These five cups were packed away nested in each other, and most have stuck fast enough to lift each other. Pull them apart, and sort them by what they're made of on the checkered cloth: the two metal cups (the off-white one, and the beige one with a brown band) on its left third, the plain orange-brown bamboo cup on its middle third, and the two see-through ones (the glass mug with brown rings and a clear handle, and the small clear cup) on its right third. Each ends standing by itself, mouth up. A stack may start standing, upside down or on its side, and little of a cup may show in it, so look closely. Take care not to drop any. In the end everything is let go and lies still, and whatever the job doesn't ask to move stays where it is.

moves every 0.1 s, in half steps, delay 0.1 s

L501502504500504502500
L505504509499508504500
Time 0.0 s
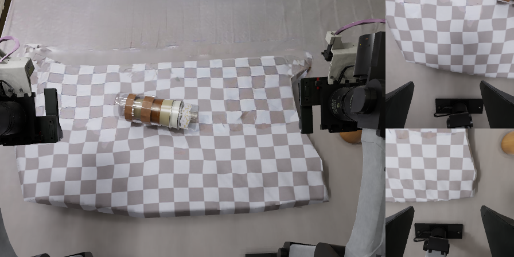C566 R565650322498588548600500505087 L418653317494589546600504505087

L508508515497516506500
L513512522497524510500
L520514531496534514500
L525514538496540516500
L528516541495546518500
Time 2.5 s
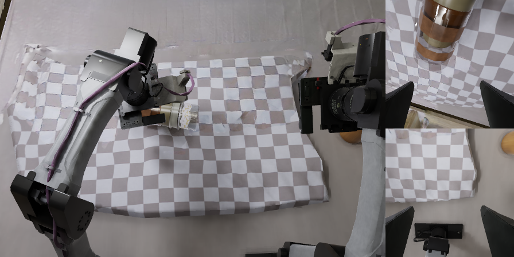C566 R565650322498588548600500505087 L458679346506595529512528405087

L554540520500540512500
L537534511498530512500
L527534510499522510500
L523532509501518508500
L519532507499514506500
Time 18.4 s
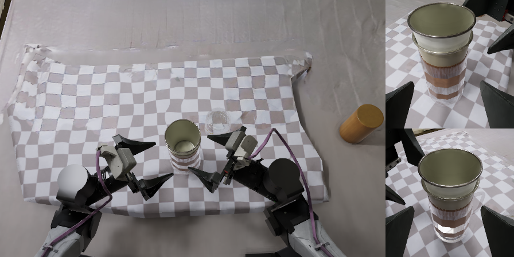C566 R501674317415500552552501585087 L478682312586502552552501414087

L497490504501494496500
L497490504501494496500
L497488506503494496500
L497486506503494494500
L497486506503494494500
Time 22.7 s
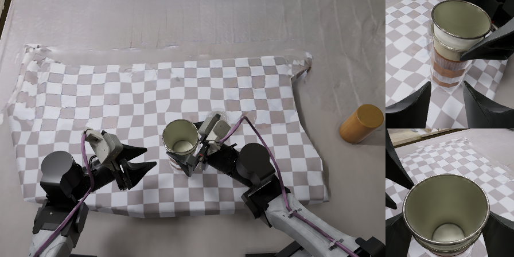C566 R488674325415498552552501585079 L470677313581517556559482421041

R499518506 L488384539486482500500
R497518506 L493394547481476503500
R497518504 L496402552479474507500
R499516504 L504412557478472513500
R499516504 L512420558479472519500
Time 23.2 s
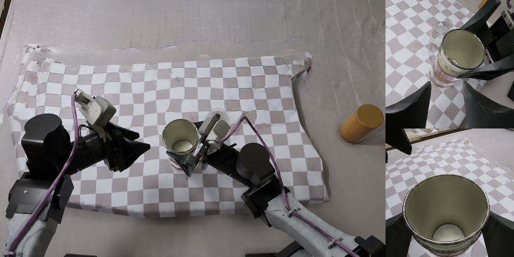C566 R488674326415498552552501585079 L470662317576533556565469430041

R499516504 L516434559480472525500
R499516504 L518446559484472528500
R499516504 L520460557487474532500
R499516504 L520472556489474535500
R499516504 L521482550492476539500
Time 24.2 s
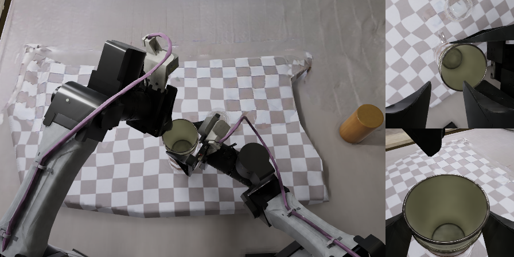C566 R488674326415498552552501585079 L482659324538583540584487448041

R500514502 L499504524510482526500
R500514502 L499502524514484518500
R500514502 L497500520512486514500
R500514502 L498502516510486512500
R502514502 L500506516509488507500
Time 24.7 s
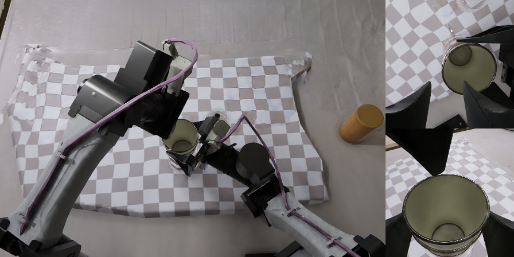C566 R488674326415498552552501585079 L481662325525588541586499449041

R500514502 L502510516507488505500
R500514502 L502514514507488505500
R500514502 L504508515508490503500
R502514502 L504502515508490501500
R502514502 L504496515508490499500
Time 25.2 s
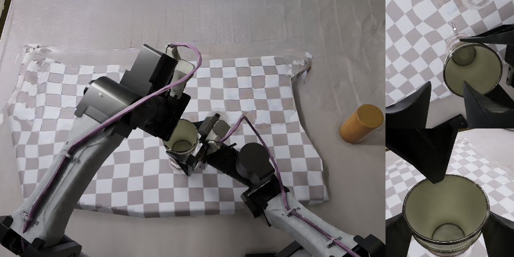C566 R488674326415498552552501585079 L481664325523589540587501450041

R500514502 L504496515508490499500
R500514502 L504496515508490499500
R502514502 L504496515508490499500
R502514502 L504496515508490499500
R500514502 L503498510506492501500
R500514502 L501498506504494501500
R500514502
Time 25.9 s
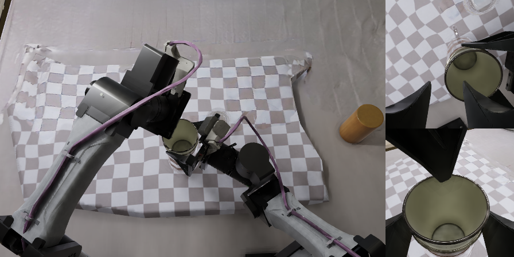C566 R488674326415498552552501585079 L481664326521587543588502453041

R500514502
R502514502
R502514502
R500514502
R500514502
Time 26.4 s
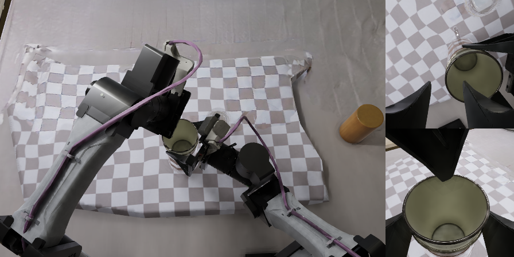C566 R488674326415498552552501585079 L481664327521587544589502454041

R502514502
R500514502
R500514502
R502514502
R502514502
R500514502
R500510502 L498508498
R500506500498500498490 L498516498
R500504500 L495520495
R500502500500500500490 L495512495
R500500500 L493504495
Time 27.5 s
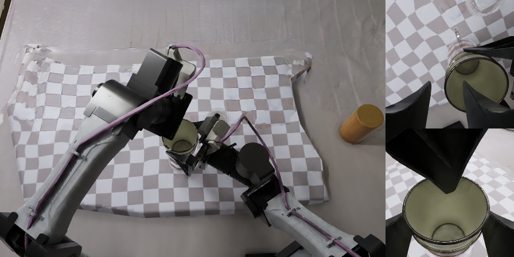C566 R488674326415498552552501585079 L482670327520588543589502454041

L493494495
L495494495504500499487
L494496497504500499487
L495500495504500499493
L495494495
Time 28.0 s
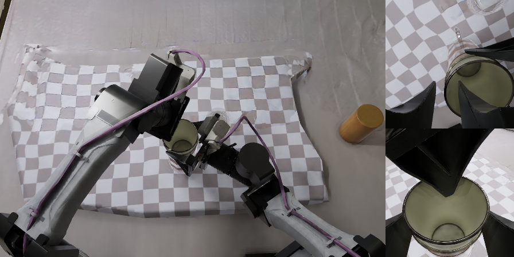C566 R488674326415498552552501585079 L482673327520588543589503454029

L495488495
L496484497
L496484497
L497484495
L497484495
L497484495
L496484497
L496484497
L496486497
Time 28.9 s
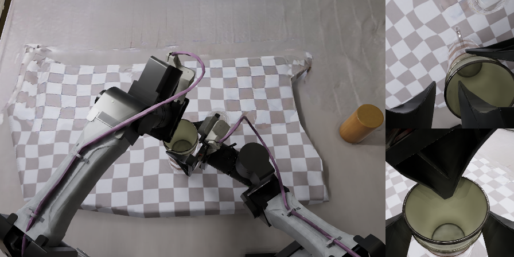C566 R488674326415498552552501585079 L481672327520588543589503454029

L496490497
L498490498
L498490498
L498490500
L498490500
L498490500
L498490500
L498490500
L498490500
L498492500
L498494500
hold
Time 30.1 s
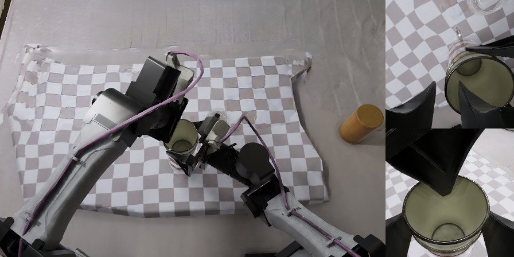C566 R488674326415498552552501585079 L481671326520587544589503454029

hold
hold
L500498500500500500472
L500498500500500500472
L500498502500500500488
L495498503502500502495
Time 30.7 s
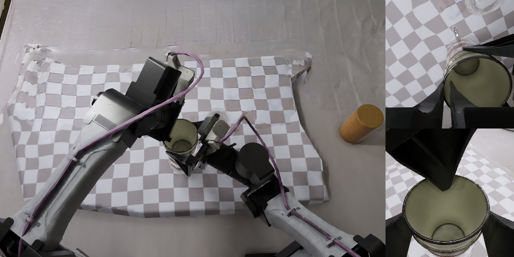C566 R488674326415498552552500585079 L482671326521587544589502454007

R502516498494500497490 L495498503502500502495
R503532496489500494490 L495500503502500502495
R505546495485500490490 L495490503
R505558491480500487490 L495480503
R508570489476500486490 L495470503
R508582487474500484490 L497458506
R512588488472502484490 L499454508
R514590486470502483490 L499468506
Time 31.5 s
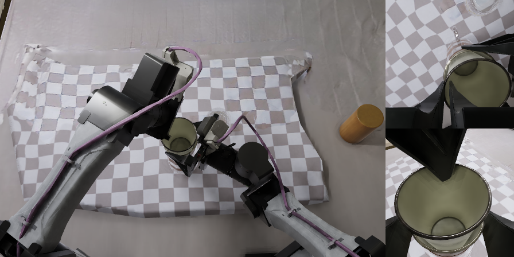C566 R487674325414499552552500586079 L481665325522586546589502454006

R512588486472500484490 L501478508
R512586486472500486490 L503482510
R512584486474500486490 L502484512
R512584486474500486490 L504482513
R512584486474500486490 L504484513
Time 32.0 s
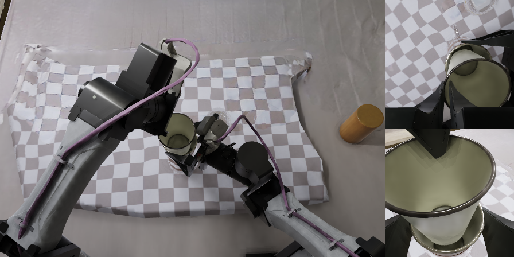C566 R487674325414500552552500586079 L481659325521587545589502454006

R510582485474500486490 L504484513
R508568489479500489490 L506486515
R507552493485500492490 L506488515
R507534495490500497490 L503484507509500495496
R504518499496500499490 L498478498518500490496
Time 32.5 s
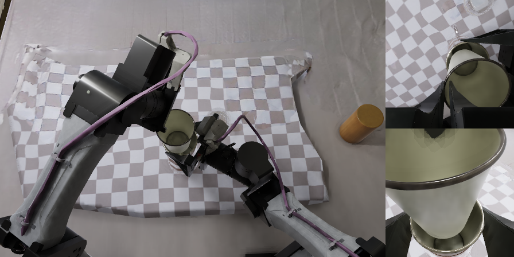C566 R487674325414500552552500586079 L481655325521586546589502454006

R504504499500500502490 L490470486524500487496
R502496500503500505490 L484458473526500488496
L487464476522502489496
L492480483515502494496
R504500501 L496494489508502497496
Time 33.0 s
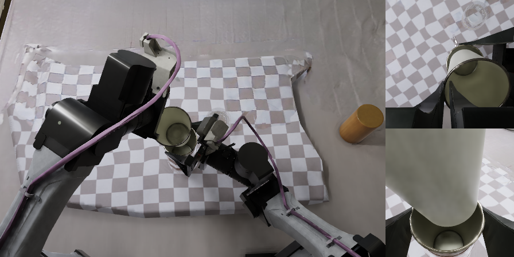C566 R487674326414498551551500586079 L479648322529575560589502455006

R504500501 L499498494508502497496
L499494494508502497496
L499494494506502499496
L501498496
L502504500
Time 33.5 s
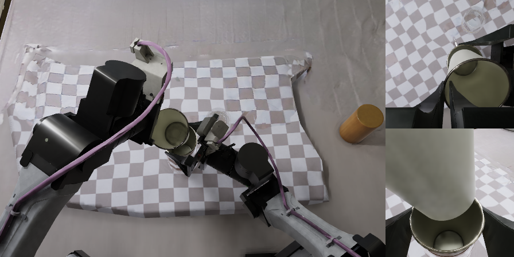C566 R487674325414498551551500586079 L478646321531570564589502455006

L504506503
L504504503
L504504503
L504504503
L504504503
L504504503
L504504503
L504504503
L502504502
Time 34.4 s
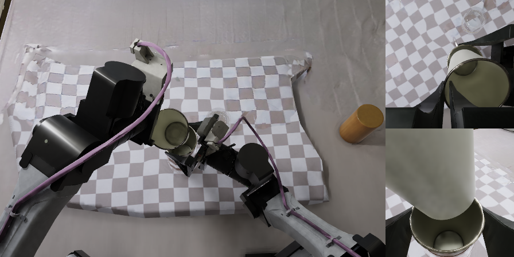C566 R487674325414497551551500586079 L478646321531570564589502455006

L502504502
L502504500
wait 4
R502500500498500500514 L495496505
R502500500500500500509 L489490508498498502496
R500500500500500500508 L471478516497496506496
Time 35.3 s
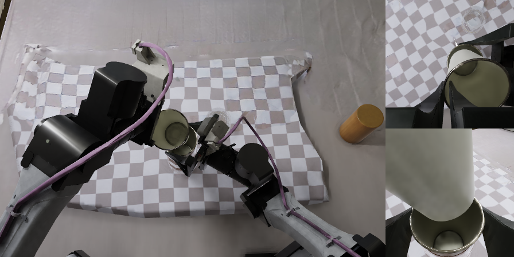C566 R488677325414500552552501586086 L478647320531571564589503454006

R497480506506500503500 L458464524497496508496
R495476507507500505500 L440468538495494507496
R493482509507500505500 L430482538493496509496
R493486509507500505500 L434492535491498509496
R491490509507500505500 L437504531491500507496
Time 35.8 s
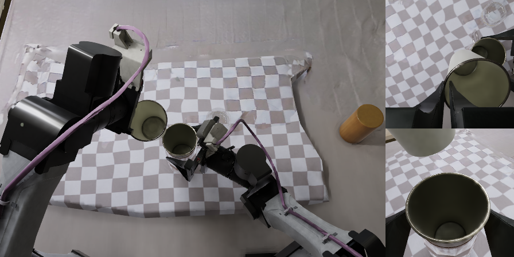C566 R488680325414502552552502586086 L463643325519577561591509460006

R488494510509500505500 L435512529491502505496
R486498510509500505500 L428520526489500506496
R487490508507500505500 L455516518490504503496
R489484506507500505500 L457524516490504501496
R491488507507500505500 L449530515490504501496
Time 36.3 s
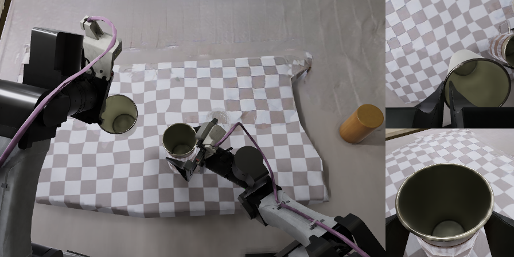C566 R487684326415501552552502585086 L450646329514580558592511463006

R489494506505500505500 L433538512486500500496
R489494504 L454532507488502500496
R492492503 L459536506490502499496
R492492503 L451548503486502496496
R492490501 L435554501486500496496
